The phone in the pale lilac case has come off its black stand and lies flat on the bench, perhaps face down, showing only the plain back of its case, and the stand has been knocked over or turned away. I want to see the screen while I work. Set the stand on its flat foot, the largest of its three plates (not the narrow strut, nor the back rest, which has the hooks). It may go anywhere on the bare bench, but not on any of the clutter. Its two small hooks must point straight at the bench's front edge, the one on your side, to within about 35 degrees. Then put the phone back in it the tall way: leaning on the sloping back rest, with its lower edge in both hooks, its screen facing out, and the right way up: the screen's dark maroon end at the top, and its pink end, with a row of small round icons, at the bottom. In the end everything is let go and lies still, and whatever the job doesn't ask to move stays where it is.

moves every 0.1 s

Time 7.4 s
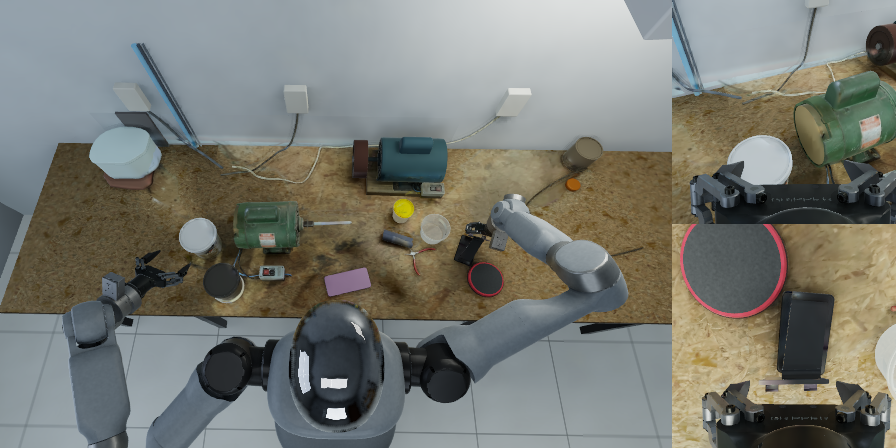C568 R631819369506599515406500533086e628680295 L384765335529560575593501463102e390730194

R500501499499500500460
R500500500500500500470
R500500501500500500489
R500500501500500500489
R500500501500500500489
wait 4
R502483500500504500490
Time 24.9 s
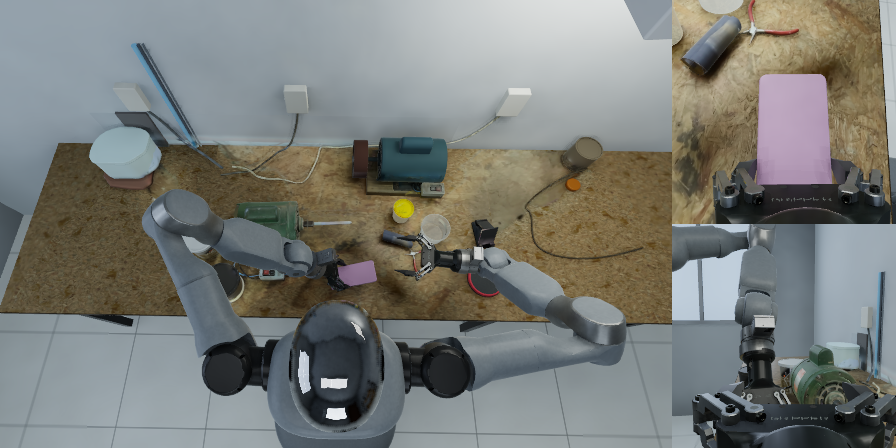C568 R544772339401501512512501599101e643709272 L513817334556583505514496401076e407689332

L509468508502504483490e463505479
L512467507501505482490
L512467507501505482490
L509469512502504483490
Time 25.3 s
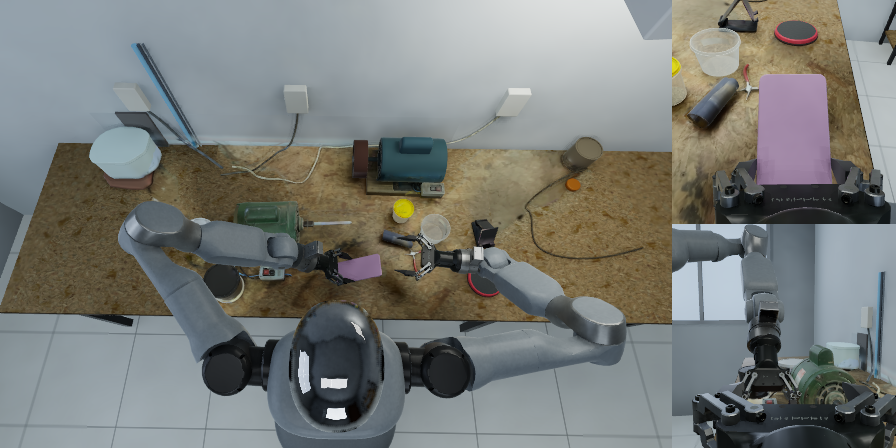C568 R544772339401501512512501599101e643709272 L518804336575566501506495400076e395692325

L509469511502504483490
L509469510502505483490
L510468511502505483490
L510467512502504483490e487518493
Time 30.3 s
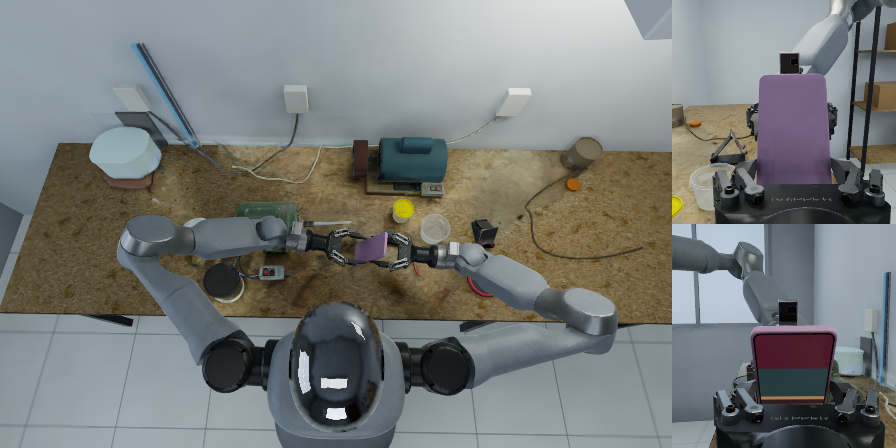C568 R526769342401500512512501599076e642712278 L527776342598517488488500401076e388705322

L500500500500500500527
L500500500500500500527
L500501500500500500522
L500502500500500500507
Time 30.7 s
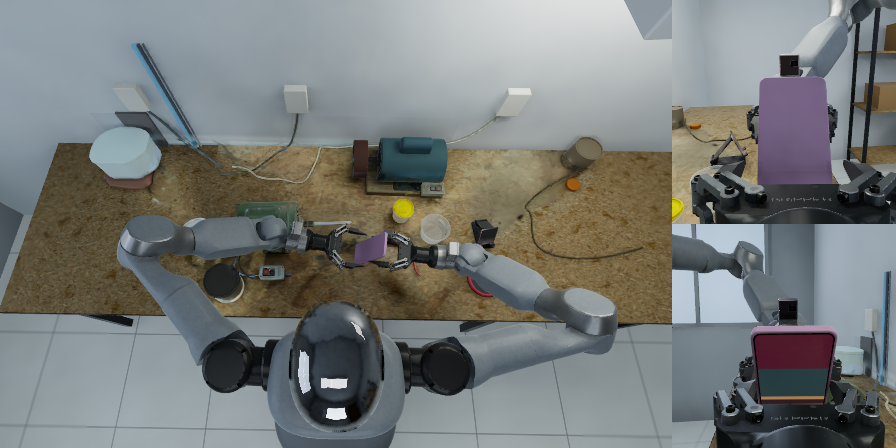C568 R526769342401500512512502599076e642712278 L527775343598516488488501401101e388705321

hold
L499502500
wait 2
L497500501
L494500501
R512507499 L491499502
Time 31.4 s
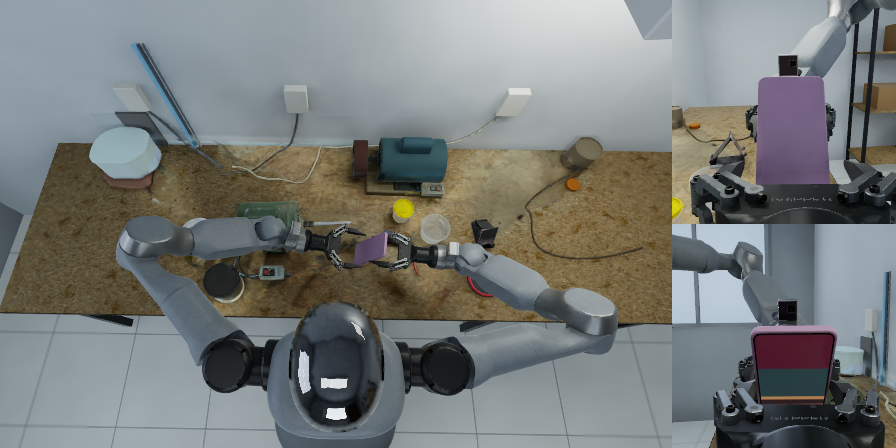C568 R527769342401500511511501599076e642712277 L526775342598516488488500401101e387705321

R524514498 L491499502
R532518501498505497490 L491498503
R533516503496508495490 L491499502e491504491
R534510505494511494490 L491499503e491505491
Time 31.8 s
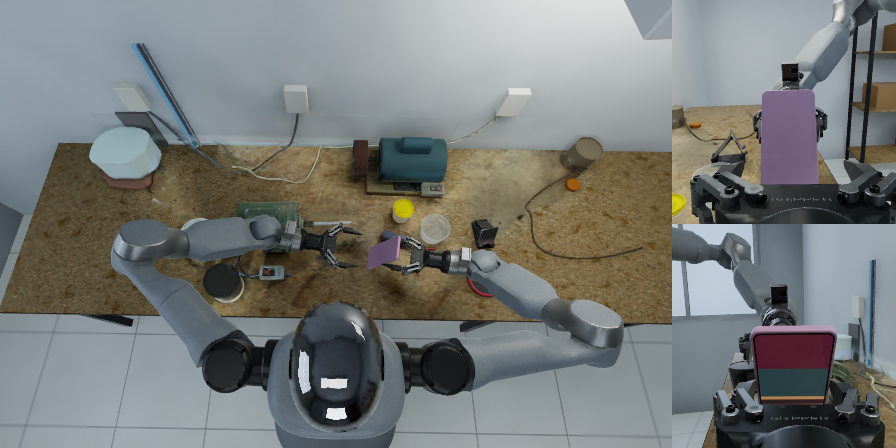C568 R538776342402506518519505598076e643713269 L522775343598516488488501401101e384705318

R533507506493513492490 L492498502
R533505506493515492490 L492498502
R532503506493515492490 L491498502
R532502506493514492490 L491498502
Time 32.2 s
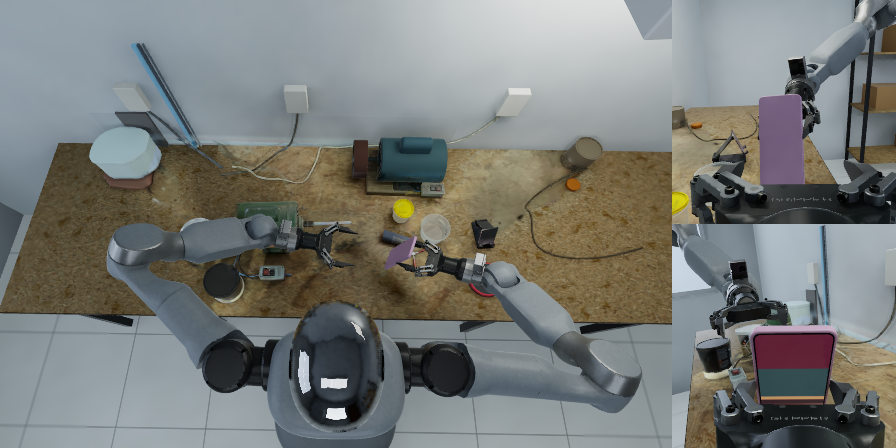C568 R552780344409521536539513591076e644714247 L519774343598516488488501401101e382705316

R532501507493514492490 L491499503
R532502507493514492490 L491499502
R532502507494514492490 L491499502
R532503506494514492490 L492498502
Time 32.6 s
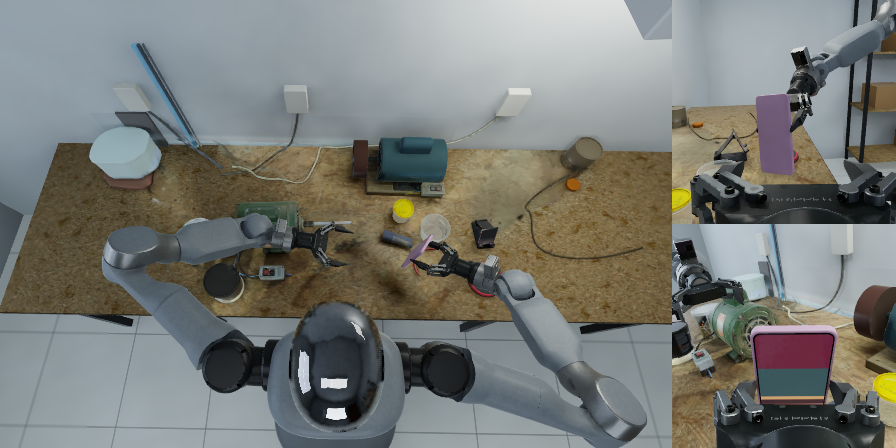C568 R566783346421537550558517580076e640717230 L516773343598516488488501401101e380705313

R532503506493514492490 L492498502
R532505505493514492490 L492497503e493504491
R532505505493514491490 L491496503e492504491
R531506504492514491490 L491493503
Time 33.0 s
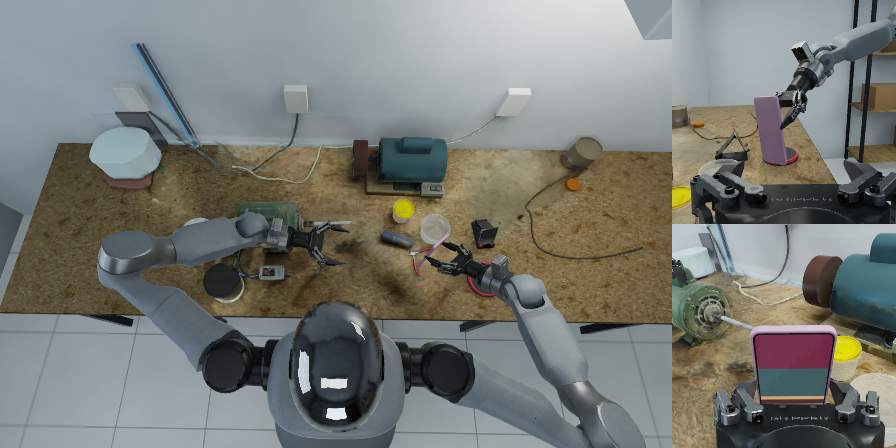C568 R580787349439552559575517563076e636718220 L513772344598516488488500401101e378706310

R531504504493513492490 L491492502
R531505504493513492490e494505488 L493488502
R532506505492514491490e496504492 L495487501
R530503506493514492490 L498486500
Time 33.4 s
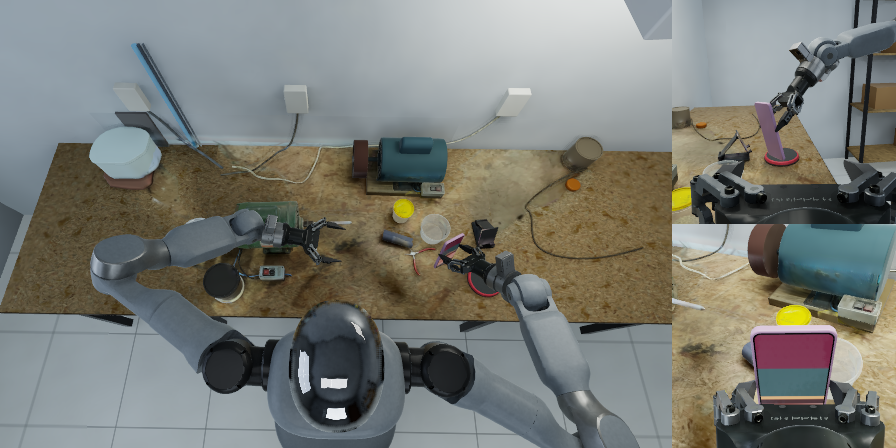C568 R593790350459566562588513545076e634718216 L510768345598517488488501401101e376704307

R530502506494513492490 L499485499
R518501504496508495490 L500490499
R515500504497506496490e504490506 L501491499
R517502504496508495490e505488508 L501491499
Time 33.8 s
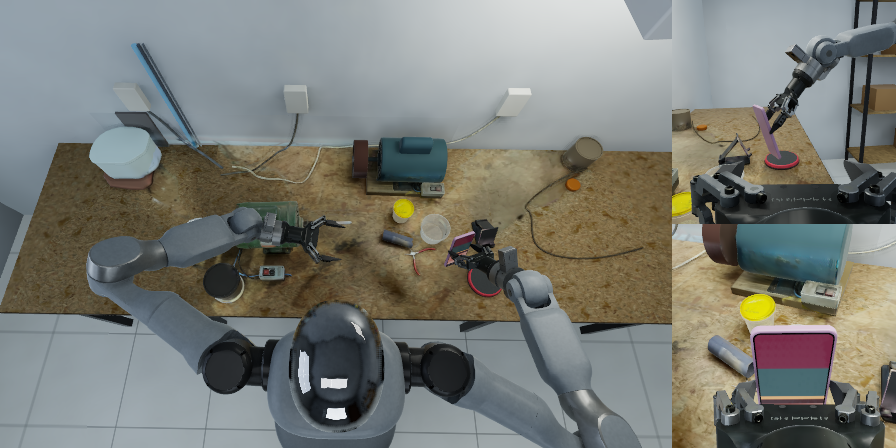C568 R603791352473573562595508531076e635717217 L510765345598517488488501401101e375703306

R519505502495508494490 L500489499
R508503501497504497490 L500493499
R507501502498503498490 L501494499
R509501501497504497490 L501494499
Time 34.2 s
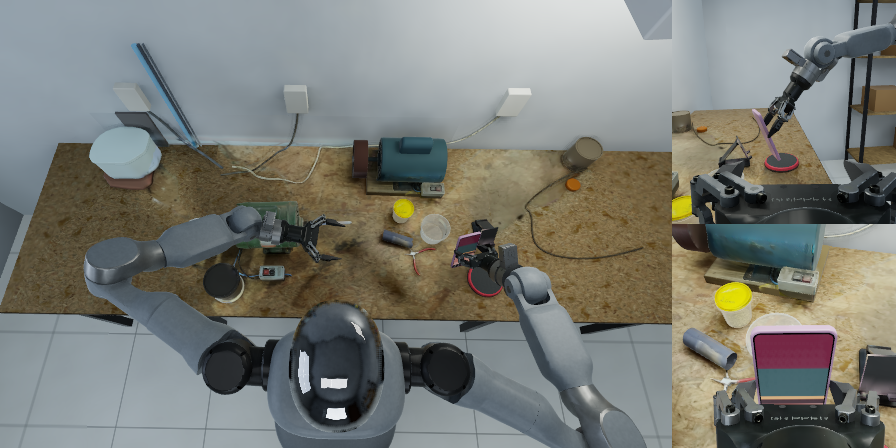C568 R608794352482578560597505523076e636716219 L510763345598517488488501401101e374703305

R509500502498504497490e503493507 L501493500
R506499503499503498490e503492506 L500495500
R505502501498502498490 L500495499
R505501500498502499490 L500496499
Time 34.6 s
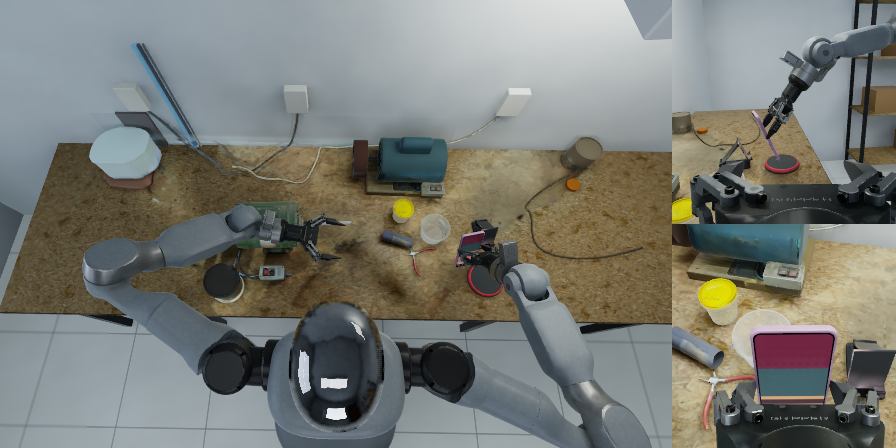C568 R611794353486580559598503519076e637714221 L510761345598517488488501401101e374702304

R505500501499502499490 L501496499
R506501501499502498490 L501496500
R505500502499502498490 L501496500
R504500501 L500496499
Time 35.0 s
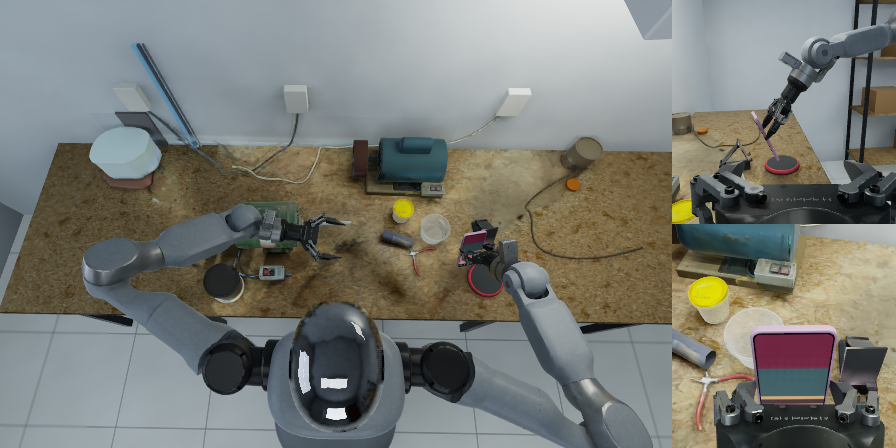C568 R613794353490581558599501516076e637714222 L510761345598517488488501401101e374702304

R502500500 L500497499
L500498499
L501498499
L501498499
hold
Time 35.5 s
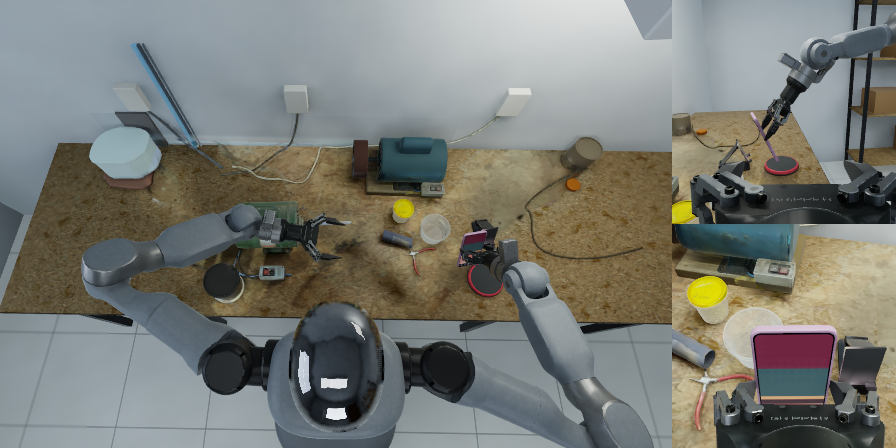C568 R613794353490581558599501516076e638713223 L510760344598516488488501401101e374702304

hold
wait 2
R511501508502500501490
R523501517504500501490
R531503521504501501490
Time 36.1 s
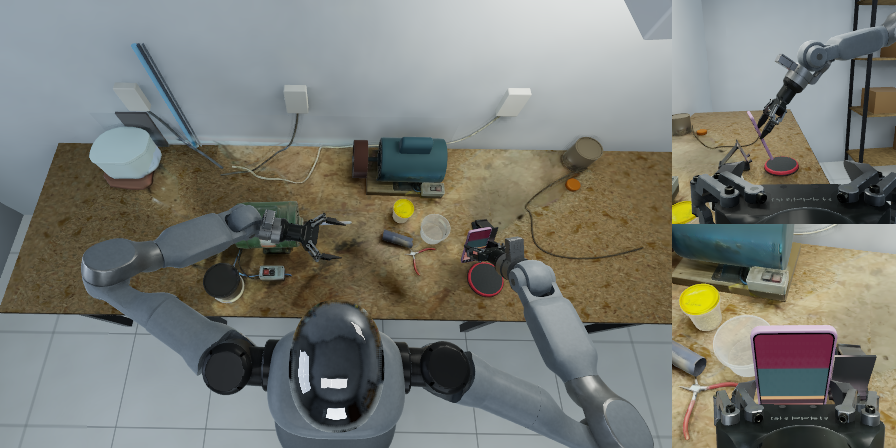C568 R618794357489579561599501517076e638713224 L510760344598516488488501401101e374702304

R530503521504501501490
R530503521504500501490
R530503521505500501490
R530504520505501501490
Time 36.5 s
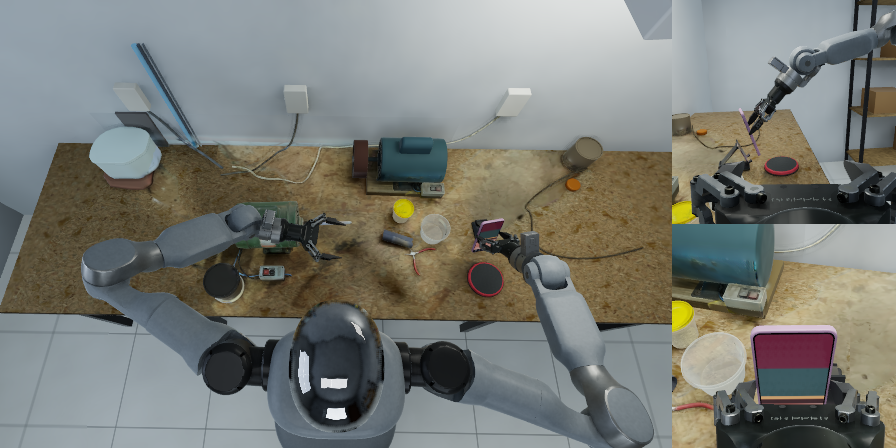C568 R629794366487574566598502517076e640713229 L510760344598516488488501401101e374702304

R527504517504501501490
R519503512e502507508
R513508508e502507508
R508510508502500500490
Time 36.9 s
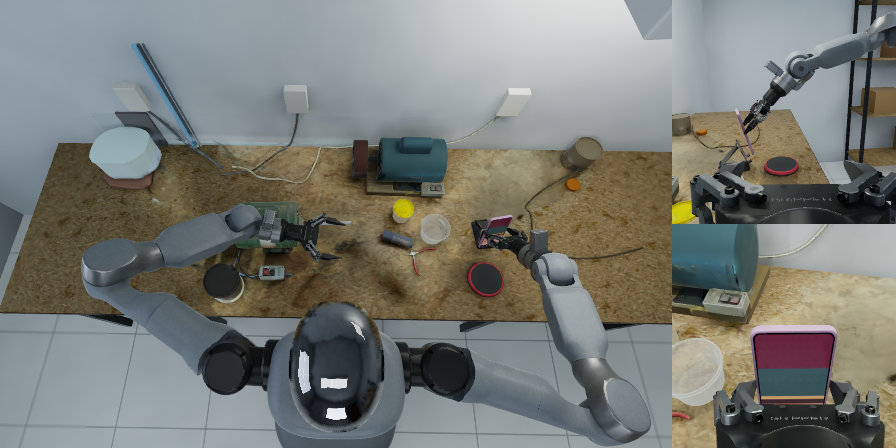C568 R636797370487572568599502517076e641715233 L510760344598516488488501401101e374702304

R506511507
R505510504
R503507503
R501503504
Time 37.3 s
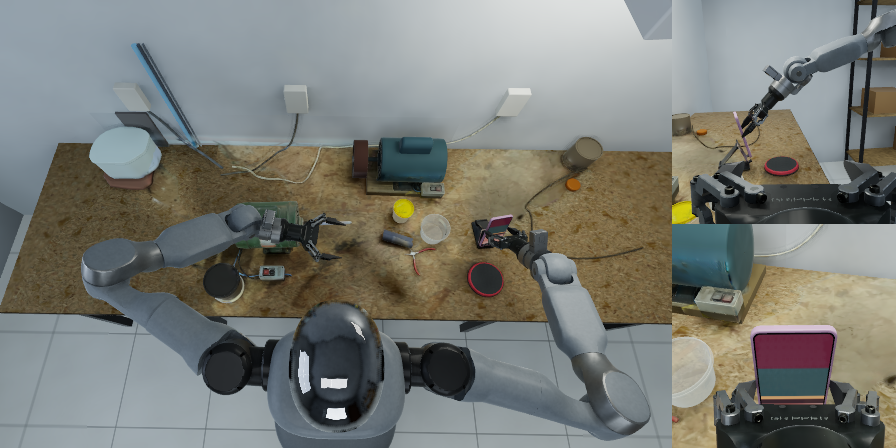C568 R638800372487571569599501517076e642714236 L510760344598516488488501401101e374702304

R499501506
R498500507
R498500506
R498500506
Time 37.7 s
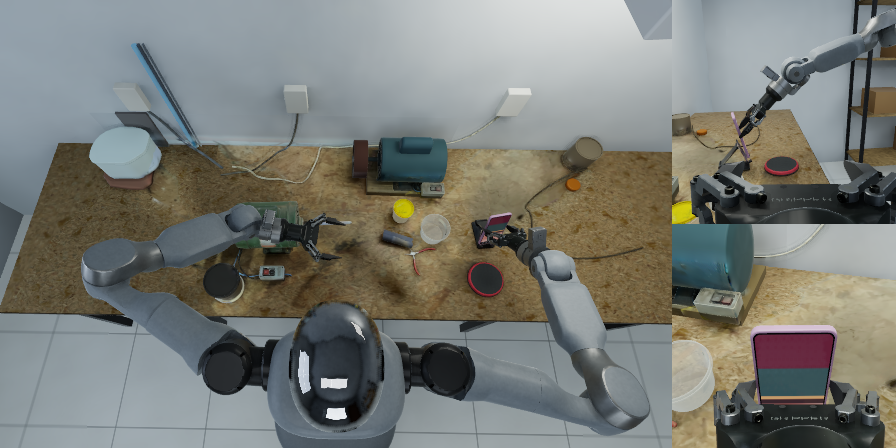C568 R638800374487571569599501517076e642714238 L510760344598516488488501401101e374702304

R499500506
R499499504
R500499502
R500499502
R499499502
R499498502
R499498501
hold
R500501500
R500503499
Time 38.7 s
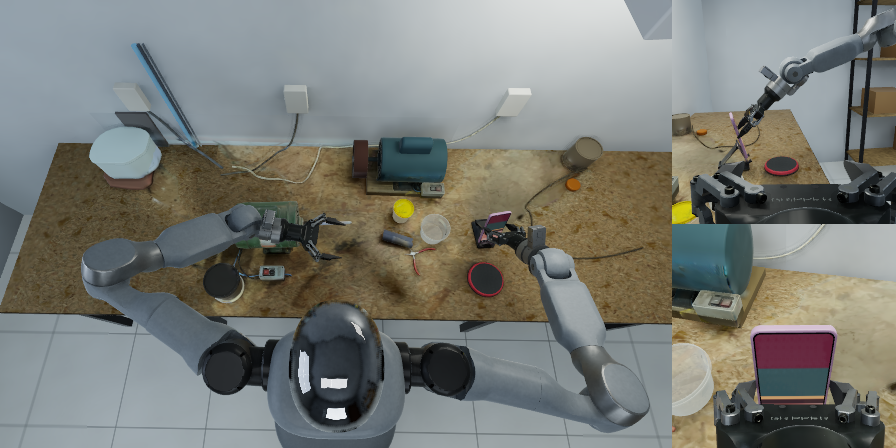C568 R638800375487571569599501517076e643714239 L510760344598516488488501401101e374702304

R500505499
R500506498
R500507497
R500508497
